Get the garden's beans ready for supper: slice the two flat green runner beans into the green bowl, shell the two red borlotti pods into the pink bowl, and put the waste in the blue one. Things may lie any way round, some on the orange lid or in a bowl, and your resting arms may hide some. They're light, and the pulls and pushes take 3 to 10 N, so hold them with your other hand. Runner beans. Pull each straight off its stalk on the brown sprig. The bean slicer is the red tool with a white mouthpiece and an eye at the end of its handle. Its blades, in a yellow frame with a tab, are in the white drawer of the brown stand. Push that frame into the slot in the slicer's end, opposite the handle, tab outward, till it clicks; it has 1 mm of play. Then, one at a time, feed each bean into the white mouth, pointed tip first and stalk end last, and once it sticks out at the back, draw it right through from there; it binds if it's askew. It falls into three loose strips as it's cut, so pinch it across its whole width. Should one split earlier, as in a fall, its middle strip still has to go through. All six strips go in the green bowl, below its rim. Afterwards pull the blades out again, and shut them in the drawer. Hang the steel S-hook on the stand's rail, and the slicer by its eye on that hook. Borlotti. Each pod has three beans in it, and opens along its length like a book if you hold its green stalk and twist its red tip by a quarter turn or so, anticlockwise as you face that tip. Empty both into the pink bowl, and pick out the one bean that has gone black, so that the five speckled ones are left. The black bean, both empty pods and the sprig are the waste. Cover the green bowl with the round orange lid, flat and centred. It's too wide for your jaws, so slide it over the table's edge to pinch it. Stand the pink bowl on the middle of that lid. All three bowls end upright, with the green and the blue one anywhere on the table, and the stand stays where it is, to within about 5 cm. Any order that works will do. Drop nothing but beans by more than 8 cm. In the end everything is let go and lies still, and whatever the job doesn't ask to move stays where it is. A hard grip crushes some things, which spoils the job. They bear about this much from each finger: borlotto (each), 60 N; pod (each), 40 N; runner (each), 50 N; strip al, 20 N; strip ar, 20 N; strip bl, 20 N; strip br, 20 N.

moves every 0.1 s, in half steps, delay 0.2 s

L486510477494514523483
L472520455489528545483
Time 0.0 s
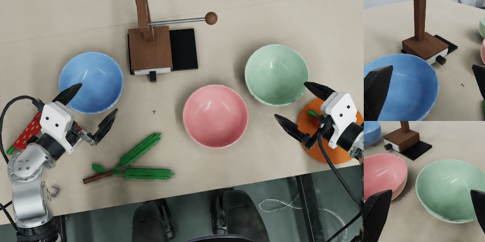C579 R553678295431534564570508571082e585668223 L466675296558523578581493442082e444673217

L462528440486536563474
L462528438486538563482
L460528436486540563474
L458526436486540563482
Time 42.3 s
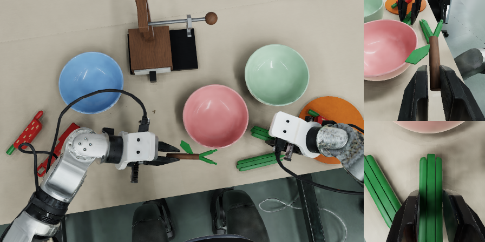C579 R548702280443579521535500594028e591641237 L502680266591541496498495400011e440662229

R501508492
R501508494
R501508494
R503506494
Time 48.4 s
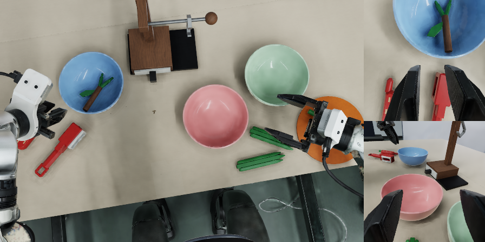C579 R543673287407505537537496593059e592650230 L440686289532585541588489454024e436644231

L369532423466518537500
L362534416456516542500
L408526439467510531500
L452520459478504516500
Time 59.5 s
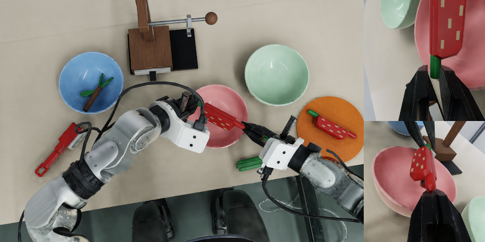C579 R531685285421522557542452577000e592650229 L511687295563565543473570434010e449660244

R500500500500500500500 L500500500500500500491
hold
R498498498506498497500 L495498508
R496498498 L493502505
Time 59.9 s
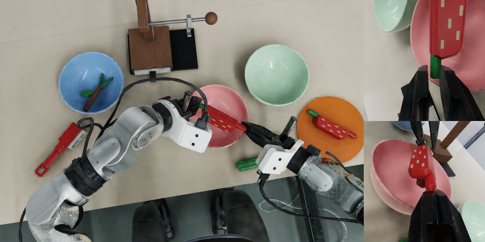C579 R532686285422522559540445573000e592650228 L512686294563567540471568433010e450660245

R496498498 L493502505
R496498498 L493502505
R496498498 L493502505
R496498498 L495502506
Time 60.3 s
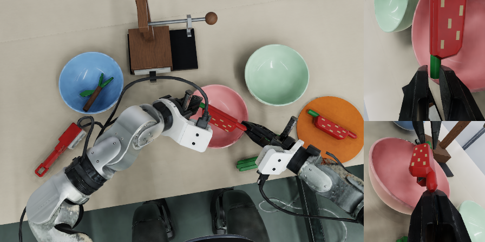C579 R532686285422522559539444573000e592650228 L512687294563567540471567432010e450659245

R496498498 L496500504
R496498498
hold
hold
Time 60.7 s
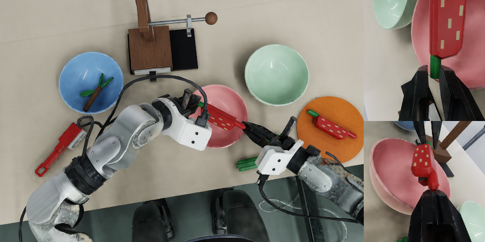C579 R531686285422522558539444573000e592650228 L511687295562567540471567432010e450659245

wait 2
R504498496500500500519
R509498493500500500519
R511494491489502507523
R511490493481504514511
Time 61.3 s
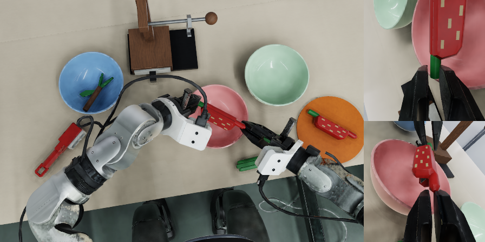C579 R532685284421522558538444574017e593650228 L511687295562567540471567432010e450659245

R507484493461508524505
R503480492449510531500
R499480494440510536500
R500486496438512538500
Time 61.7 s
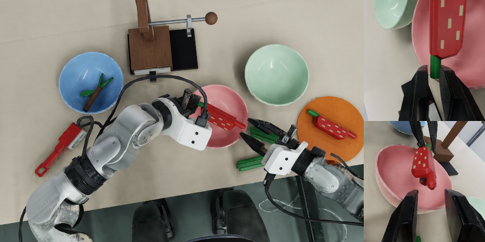C579 R532683283420523556546463581027e593647228 L511687295562567540471567432010e450659245

R500494500436512538500
R498496504438512538500
R497500506438512536500
R500506504436512536500
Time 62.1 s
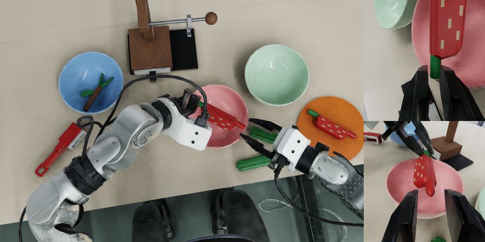C579 R532681282418525552554505584027e593644229 L511687295562567540471567432010e450659245

R500508504434510536500
R501510506434512536500
R502508504455508524500
R504508500477506512500
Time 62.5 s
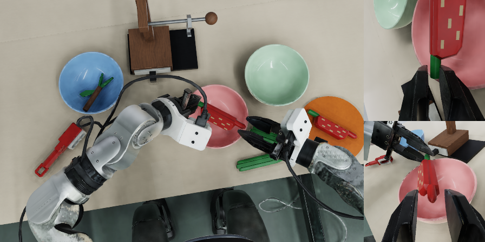C579 R530680283415525547553545572027e593644231 L511687295562567540471567432010e450659245

R506506501494504501500
R506504503
R504504502
R504504502
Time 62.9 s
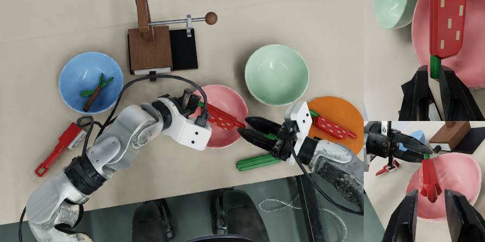C579 R530681283415525546552554566027e593645231 L511687295562567540471567432010e450659245

R504504502
R504502500
hold
hold
hold
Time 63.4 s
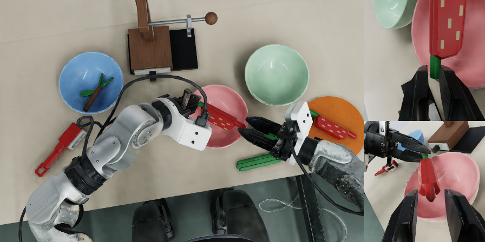C579 R531681283415525547552554566027e593645231 L511687295562567540471567432010e450659245

hold
R498504504500496498500
R494510503498494498500
R490512503498494498500
R490512499
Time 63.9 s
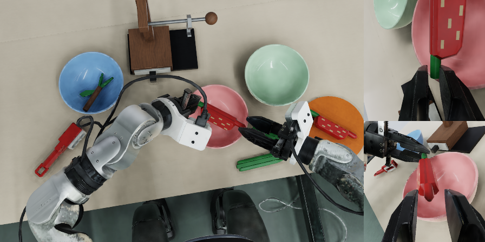C579 R530681284415525546552554566027e593645232 L511687295562567540471567432010e450659245

R492506501
R496504500
R496502500500498500472
R498502500500498500472
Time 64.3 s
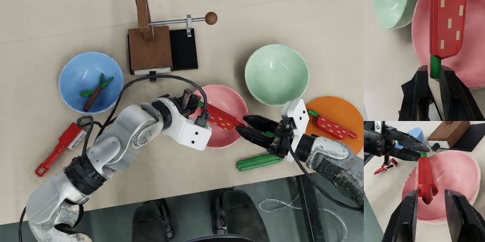C579 R529683284415526545552555566027e592647232 L511687295562567540471567432010e450659245

R498502500500498500486
R500502500500500498490
R500502500500500498490
R500502500500500498490
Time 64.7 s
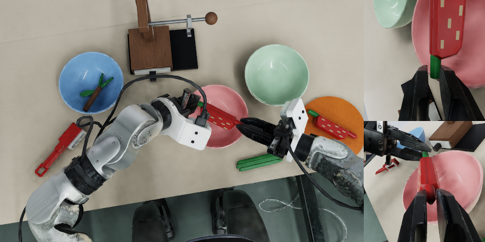C579 R529682284414526544550555567010e592647233 L511687295562568540472567431010e450659245

hold
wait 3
R500500500515498491490
R502500500532496481490
R502500502545494474490
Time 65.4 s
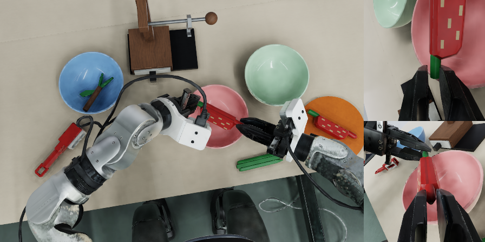C579 R529683284414526544551553568010e592647233 L511687295562568540471567431010e450659245

R502498502549494473490
R502498502549492473490
R502498500549492473490
R502500500549492473490
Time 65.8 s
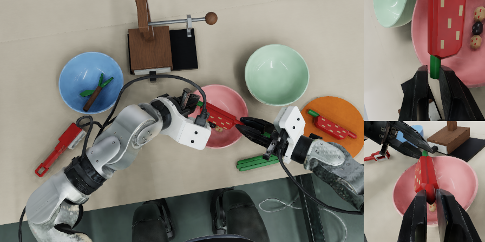C579 R529683284417527548554524580010e592647232 L511687295561568541472567432010e450659245

R502500500549494473490
R502500500549494473490
R500500498549494473490
R500500500549492473490
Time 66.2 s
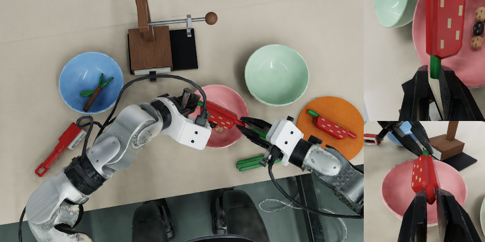C579 R529683284419526553552490585010e593647231 L511687295562567541472567432010e450659245

R500500500547492473490
R500500500547492473490
R500500498547492473490
R500500498530496483490
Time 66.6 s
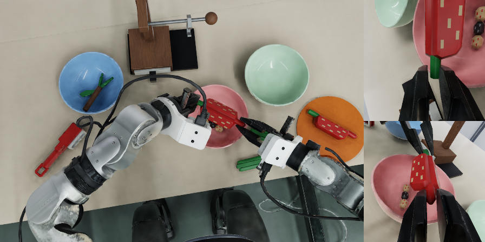C579 R530683285421523557544458579010e593648230 L511687295562567541472568432010e450659245

R500500498515498491490
hold
hold
hold
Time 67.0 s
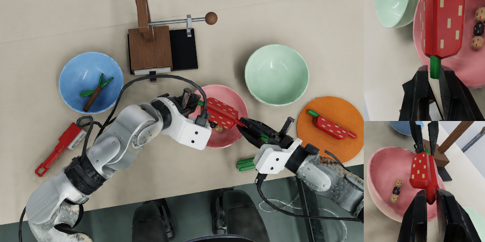C579 R530683285422522558539444573010e593648230 L511687295562567541472568432010e450659245

hold
R498500498498500502516
R498500498498500502516
R498500498498500502513
R496498496 L497500506
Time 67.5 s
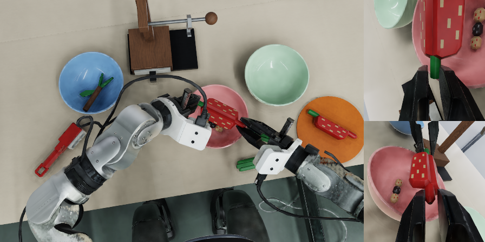C579 R530683285422522559539444573024e593648230 L511687294562568539470567432010e450659245

R496498498 L497498506
R496498498 L497500506
L498500504
R509496493
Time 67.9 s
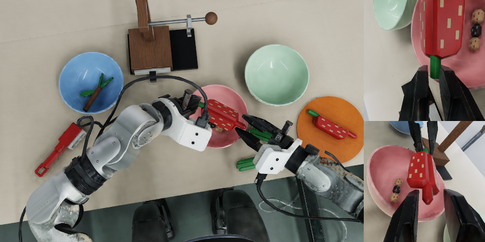C579 R530683285422522559539445573025e593648229 L511687294562568540471567432010e450659245

R515496487
R521494488
R517494492
R517494494
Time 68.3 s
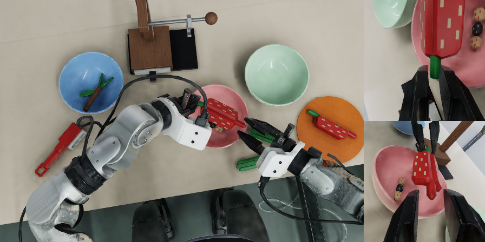C579 R532683283421522558539445574025e593646229 L511687295562568540471567432010e450659245

R519498494
R519498494
R519498496
R512498499
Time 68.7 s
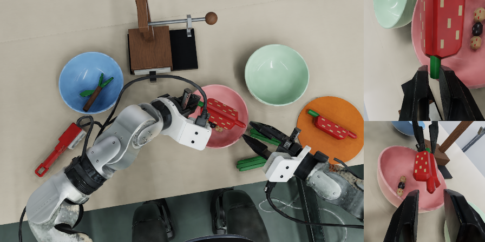C579 R534682281421521558539445574025e594643228 L511687295562568540471567432010e450659245

R508500501
R506502503
R506504503
R506504503
